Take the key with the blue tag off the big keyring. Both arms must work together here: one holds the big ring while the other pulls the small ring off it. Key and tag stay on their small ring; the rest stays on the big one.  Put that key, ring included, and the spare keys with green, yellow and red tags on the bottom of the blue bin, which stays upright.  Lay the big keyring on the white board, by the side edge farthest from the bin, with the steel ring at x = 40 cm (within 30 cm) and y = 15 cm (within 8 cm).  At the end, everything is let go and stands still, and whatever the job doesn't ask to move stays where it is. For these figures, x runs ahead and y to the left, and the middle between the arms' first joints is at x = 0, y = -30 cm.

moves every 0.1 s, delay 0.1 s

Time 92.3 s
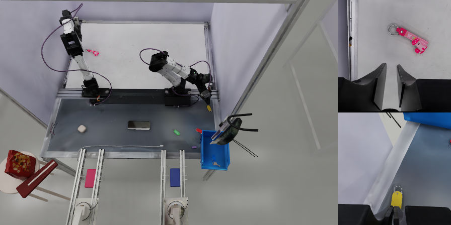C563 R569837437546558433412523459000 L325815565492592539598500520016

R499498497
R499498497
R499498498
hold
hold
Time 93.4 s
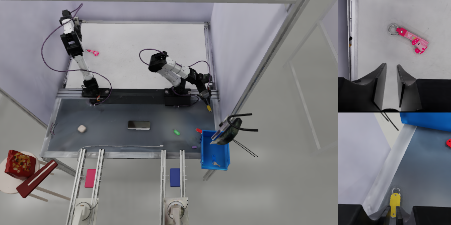C563 R568836436545557431411523461008 L325815565492592539598500520016

R507507500502499505508
R511513499503499508505
R516513499504499509500
R519509499504499507500
R520505499504499505500
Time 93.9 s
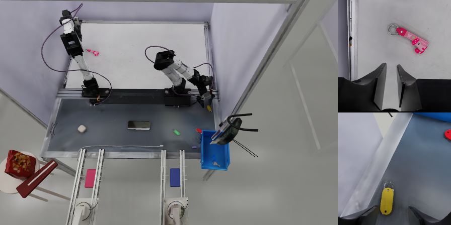C563 R567844436536564432408510461046 L325815565492592539598500520016

R517505500504498504500
R515506501504498504500
R513503501503498501500
R513501501503498501500
R513500501503498500500
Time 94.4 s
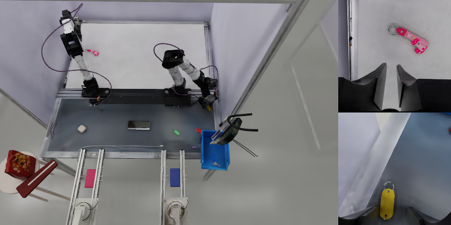C563 R568848436529569434408502462046 L325815565492592539598500520016

R513502501503498501500
R512503501503499501500
R511504501503499502500
R510505502504499502500
R508505502504498502500
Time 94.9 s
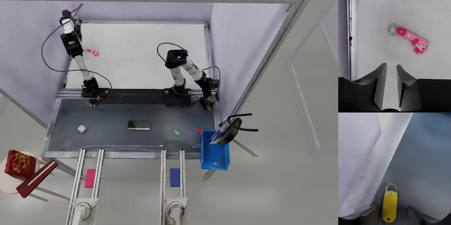C563 R570849435527570434408499462046 L325815565492592539598500520016

R504505503504498502500
R502505504504498502500
R502505504504498502500
R502505504504498502500
R501505504504498502500
R501505504504498502500
R500505504504498502500
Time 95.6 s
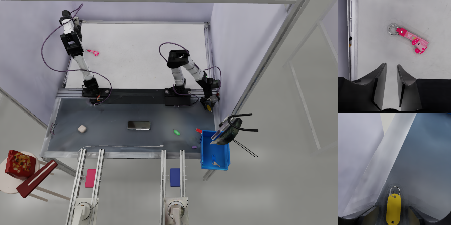C563 R571849435526570434407499462046 L325815565492592539598500520016

R500505504503498502500
R500505504503498502500
R499505504503499501500
R499505504503499501500
R499505504503499501500
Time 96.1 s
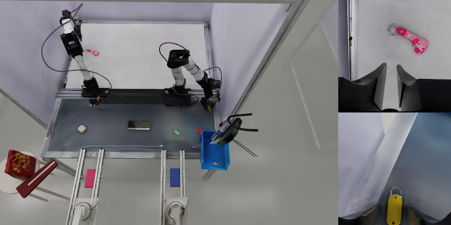C563 R572849435526570434408499462046 L325815565492592539598500520016

R498504504502499501460
R498504504502499501460
R498505504502499502466
R497505503502499502480
R497504503502499502480
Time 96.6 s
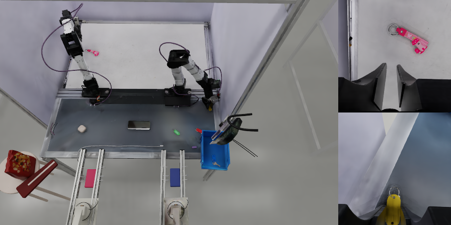C563 R572849435527571434408499461022 L325815565492592539598500520016

R497504503502500501480
R496499503501500498490
R495494503501500495490
R492483504500499489490
R490473504498500482490
R490462500495501477490
R493457497494502475490
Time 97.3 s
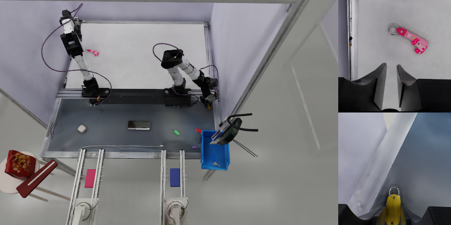C563 R570847437533571437409506459022 L325815565492592539598500520016

R496469497495502482490
R496484496496502491490
R497496496497503498490
R497500496498503500490
R497498496498503499490
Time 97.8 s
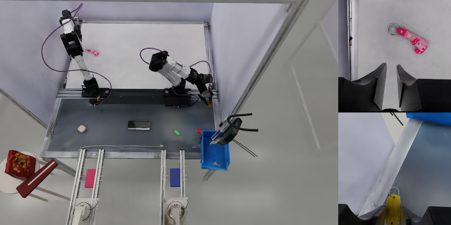C563 R569837437547560435412524459022 L325815565492592539598500520016

R499495495497503497490
R500494495497502497490
R500495495497502498490
R501494496497502498490
R501495496498502498490
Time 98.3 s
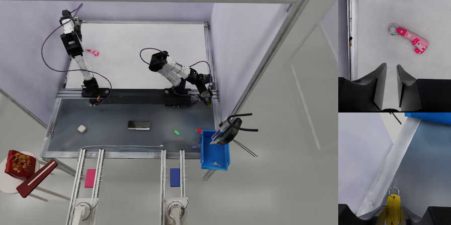C563 R568838437546560435412523459022 L325815565492592539598500520016

R501496497
R502497498
R502498499
hold
hold
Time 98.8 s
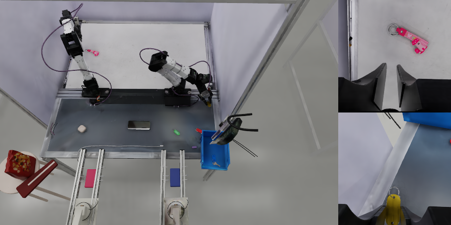C563 R569836436546558433412524460022 L325815565492592539598500520016

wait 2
R497489500
R495478501
R495460488499504498490
R498444476498508495490
R498452464497512494490
